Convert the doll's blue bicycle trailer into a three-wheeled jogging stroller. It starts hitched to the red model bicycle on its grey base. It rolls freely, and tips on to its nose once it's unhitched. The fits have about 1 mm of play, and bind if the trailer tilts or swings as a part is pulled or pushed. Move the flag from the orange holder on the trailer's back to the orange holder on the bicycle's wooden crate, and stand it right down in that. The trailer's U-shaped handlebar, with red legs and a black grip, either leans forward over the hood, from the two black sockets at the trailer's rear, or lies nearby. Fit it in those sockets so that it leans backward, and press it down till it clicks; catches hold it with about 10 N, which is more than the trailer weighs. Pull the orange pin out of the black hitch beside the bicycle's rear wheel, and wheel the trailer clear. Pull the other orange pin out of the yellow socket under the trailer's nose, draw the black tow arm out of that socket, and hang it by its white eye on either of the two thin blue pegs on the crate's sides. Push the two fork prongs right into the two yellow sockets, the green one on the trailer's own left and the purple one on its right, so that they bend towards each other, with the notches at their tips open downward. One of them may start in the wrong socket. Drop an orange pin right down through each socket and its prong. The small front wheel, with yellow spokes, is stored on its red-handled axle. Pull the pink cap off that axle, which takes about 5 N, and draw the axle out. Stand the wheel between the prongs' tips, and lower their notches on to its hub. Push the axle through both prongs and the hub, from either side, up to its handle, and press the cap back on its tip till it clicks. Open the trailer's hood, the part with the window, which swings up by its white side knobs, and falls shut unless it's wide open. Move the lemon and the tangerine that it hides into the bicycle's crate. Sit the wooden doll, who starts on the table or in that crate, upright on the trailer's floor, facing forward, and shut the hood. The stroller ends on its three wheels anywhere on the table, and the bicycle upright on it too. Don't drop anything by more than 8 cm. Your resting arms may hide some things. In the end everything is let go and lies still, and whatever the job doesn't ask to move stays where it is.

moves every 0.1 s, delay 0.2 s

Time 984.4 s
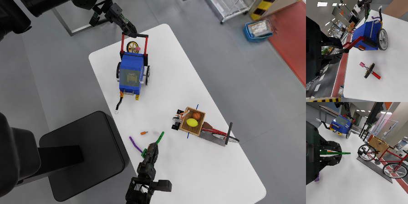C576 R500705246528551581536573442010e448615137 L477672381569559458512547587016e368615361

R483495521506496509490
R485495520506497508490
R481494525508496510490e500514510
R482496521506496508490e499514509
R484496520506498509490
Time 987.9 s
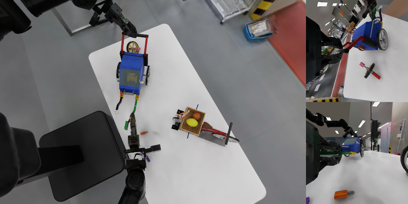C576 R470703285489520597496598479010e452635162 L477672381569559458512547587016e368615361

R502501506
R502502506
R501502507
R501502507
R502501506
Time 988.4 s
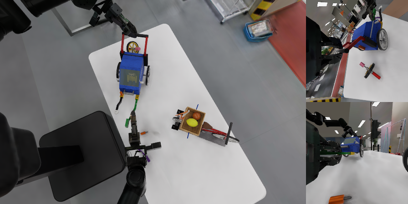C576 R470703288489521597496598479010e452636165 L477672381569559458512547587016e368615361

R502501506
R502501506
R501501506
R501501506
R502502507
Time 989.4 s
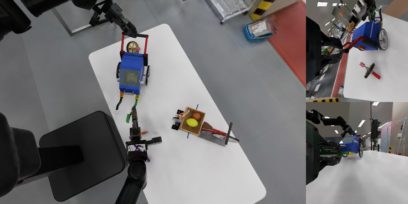C576 R471705294489520597496598479010e453638171 L477672381569559458512547587016e368615361

R502501506
R502501506
R502502506
R502502506
R502502506
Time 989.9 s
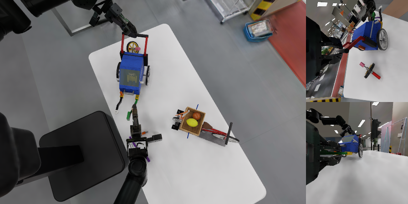C576 R472705297489520597496598479010e453639174 L477672381569559458512547587016e368615361

R500500500 L500501498
R500500500 L499502497
L499502497
L499502498
L499502497
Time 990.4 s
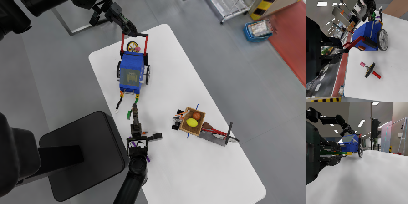C576 R472706298489521597496598479010e453639175 L477671382569559459512546588016e368615361

L499502497
R500500500500500500514 L499502497
R500500500500500500510 L500502497
R500500500500500500507 L499502498
hold
hold
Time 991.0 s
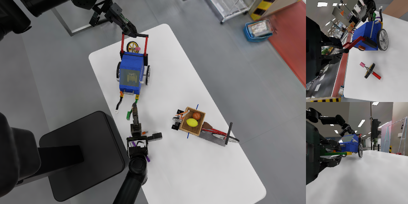C576 R472706299489521597496598479018e453639175 L477672381569559458513547587016e368615361

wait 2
R502496485499499499500
R504491471498498499500
R505493474498498499500
R502488486495493495500
R499481493492488492500
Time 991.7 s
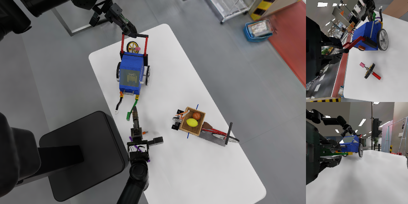C576 R473704292488522597498597477018e455636170 L477672381569559458513547587016e368615361

R504475497492487490500
R503477499491486490500
R501479501491486490500
R502479502491487489500
R498481503491488489500
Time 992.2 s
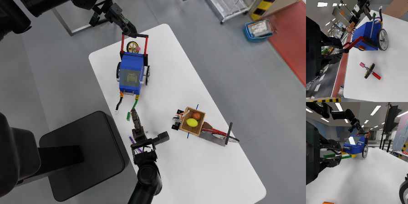C576 R472696288472539588517592464018e462627169 L477672381569559458513547587016e368615361

R495482505492488488500
R491485507493489487500
R489487509493490485500
R485490510493491484500
R482492512494492483500e501500506
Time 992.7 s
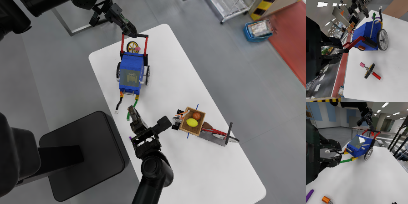C576 R471689290466557575541580456018e468618173 L477672381569559458513547587016e368615361

R479496514496494483500e499506506
R476497516497495484500
R476500514496496483500
R477500513497497482500
R477502512498499483500
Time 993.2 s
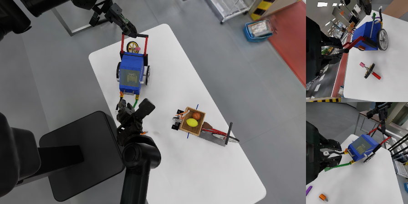C576 R463687296482576563570555454018e469618177 L477672381569559458513547587016e368615361

R478505510497500483500
R479506509498502483500
R481506509499504484500
R481509506499505485500
R482510506499505484500
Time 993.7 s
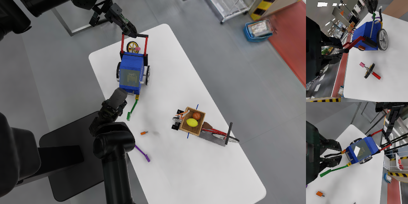C576 R456688302511580559582526449018e467624184 L477672381569559458513547587016e368615361

R483511505499506485500
R483511505500507486500e477528519
R486512504500507485500e475528519
R485513504499507486500
R489510502499504492500
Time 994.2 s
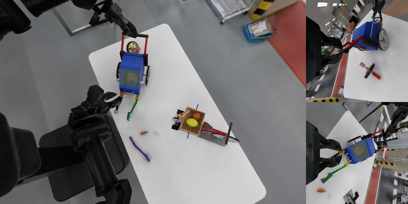C576 R451691306543571555579500439018e459635193 L477672381569559458513547587016e368615361

R494509502500501497500
R503507502
R501508503499501498500
R502507504e491507504
R502507503500501498500e490508502
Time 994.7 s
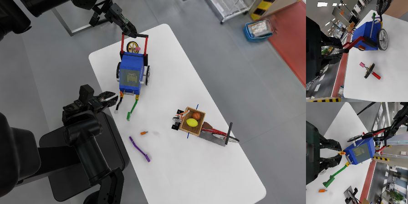C576 R449695308554566552575491434018e453641198 L477672381569559458513547587016e368615361

R502507502500502498500
R500505502
R500503501
hold
hold
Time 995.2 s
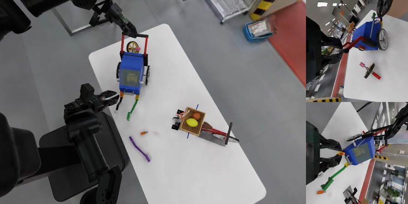C576 R450697309557564551573488433018e450643200 L477672381569559458513547587016e368615361

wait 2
R501504501
R503507502
R503505501
R503504502
R503504503
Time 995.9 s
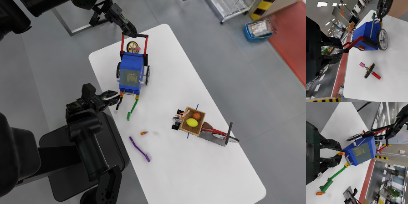C576 R451699310557564551573488433018e449644200 L477672381569559458513547587016e368615361

R504504503e494505500
R504504503e493506500
R504506502
R504504502
R502502501
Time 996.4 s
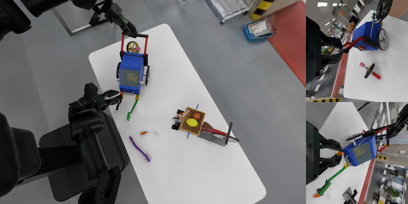C576 R452701311557564551573488433018e448645201 L477672381569559458513547587016e368615361

hold
hold
hold
R500500500500500500481
R500500500500500500481
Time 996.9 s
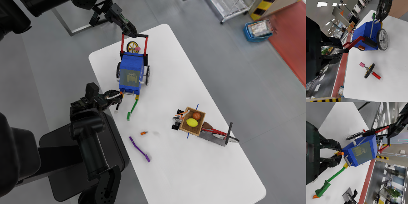C576 R453702312557564551573488433018e448645201 L477672381569559458513547587016e368615361

R500500500500500500487
R500500500500500500487
R500500500500500500487
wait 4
R500495501
R501491502
R499484502
R498480502
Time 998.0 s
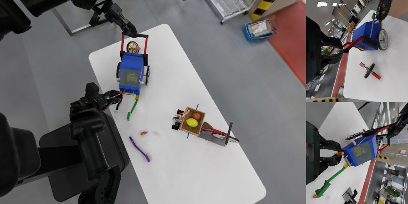C576 R453701312557564551573488433013e448645201 L477672381569559458512547587016e368615361

R493474495501497500490
R489469487501495501490e506498484 L501498501
R501472489501489502490e517489476 L501498501
R512476496501483504490
R525478497501482502490
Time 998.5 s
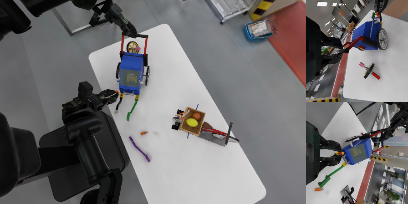C576 R449690309552565555578490438013e452642197 L477672381569559458512547587016e368615361

R526478499502483502490
R524484497501483502490
R525487497501482502490
R526491497500482502490
R528494497500483502490
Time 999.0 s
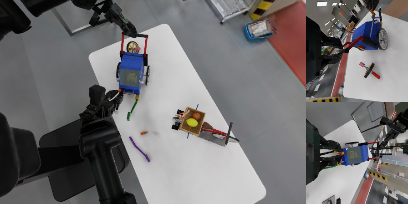C576 R456682308524567570595498469013e464628185 L477672381569560459512547588016e368615361

R527497498501483502490e509481489
R526501496500483502490e506485492
R525504496500484503490
R525504497501484503490
R524510496500483503490
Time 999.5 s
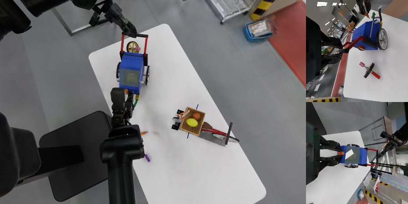C576 R466681308494566574600505504013e470617180 L477672381569560459512547588016e368615361

R524513496500483503490
R523517498500483503490
R521518499500484502490
R515513500500491501490
R508511504
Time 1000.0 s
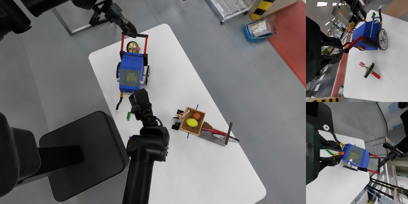C576 R475687306464564568592511537013e472614186 L477672381569559459512547588016e368615361

R500510507500499500490
R496510507
R497509505499499501490
R498507504
R499504503
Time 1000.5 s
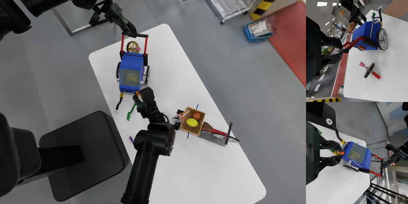C576 R477692309460563566590512543013e471617193 L477672381569559459512547588016e368615361

R499505501
R499507500
R498508500
R498506500
R499503500
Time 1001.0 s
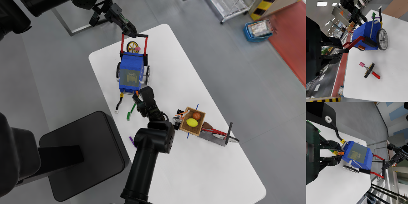C576 R476695310459564566589513543013e470618195 L477672381569559459512547588016e368615361

hold
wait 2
R500503500501500500490
R500505499501500502490
R500506498
R500505499
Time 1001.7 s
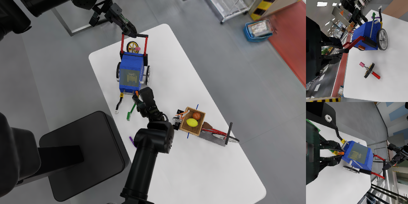C576 R476696310459563566589513543013e470619196 L477672381569559458512547588016e368615361

R499505499
R499506498
R500508498
R500509497
R501508496 L500502500
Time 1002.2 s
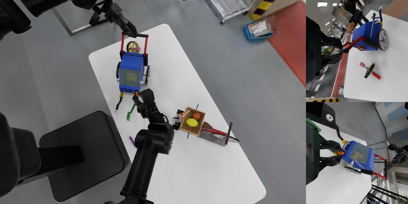C576 R475698310458562566589514543013e469621196 L477671381569559458513547587016e368615361

R501507497 L499502499
R501507498 L499502500
R501506498 L499502500
R501503499 L499502501
L499502501
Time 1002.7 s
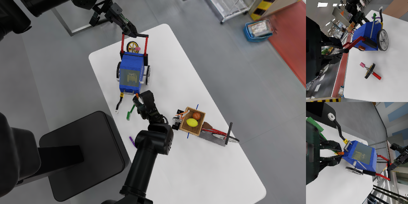C576 R475702309458562566589514543013e468622197 L477671381569559458513547587016e368615361

L499502501
L499502500
L499502500
L499502500
L499502500
L499502500
L499502500
L499502500
R500500500500500500514 L499502501
R500500500500500500511 L499502501
R500500500500500500509 L499502501
L499502501
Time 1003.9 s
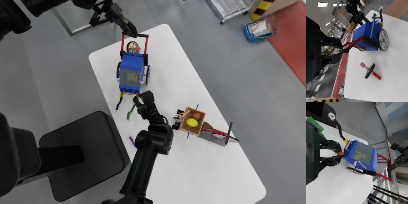C576 R475702309458562566589514543013e468622197 L477671381569559458513547587016e368615361

L499502501
hold
hold
R504493494
R508487487
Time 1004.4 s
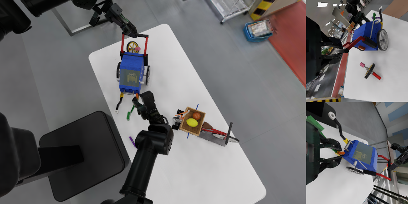C576 R476703308458562566589514543022e468622197 L477672381569559458513547587016e368615361

R512482477503502500500
R510480472506504500500
R508485474506504500500
R500492472509506500500
R495494469513508500500
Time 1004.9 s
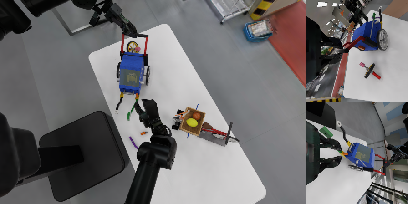C576 R480696299460559570591512541022e469620184 L477672381569559458513547587016e368615361

R494501472509506501500
R494500474509507501500
R495495471513509499500
R495502471509506500500
R493502472509506501500e479510474
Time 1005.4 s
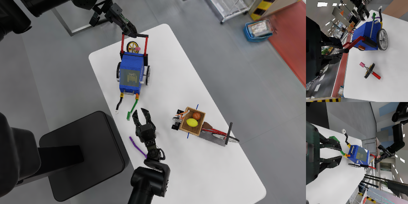C576 R479692286472543585595503530022e463622164 L477672381569559458513547587016e368615361

R496496470513509500500e476511472
R496503472508507501500
R493504473508506501500
R494497470512509499500
R492507470508507500500
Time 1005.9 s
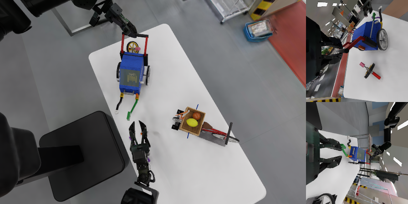C576 R476691272483526595598499518022e453626151 L477672381569559458513547587016e368615361

R486508473507506501500
R483506473509508501500
R477510469508507501500
R473513474506506501500
R470514480505506502500
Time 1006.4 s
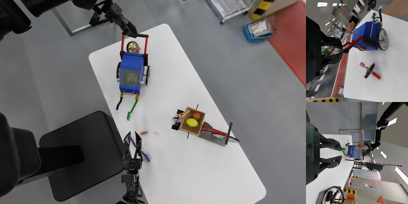C576 R472691260495510599600496505022e445630145 L477672381569559458513547587016e368615361

R468515482504505502500
R478511488502503501500
R481510505502503501500e484514503
R480509519504505501500
R477510521504505502500
